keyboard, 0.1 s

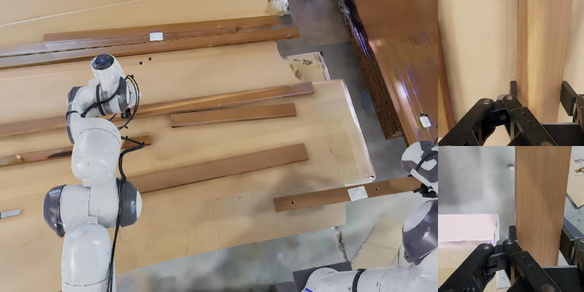R 662 1146 303, 0 100 0, 16 0 -99, 49. L -352 1231 613, 0 100 0, -16 0 99, 50. Camera 1260, 0 93 36, 100 0 0

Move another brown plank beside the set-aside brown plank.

R> x40 L> f1 z19
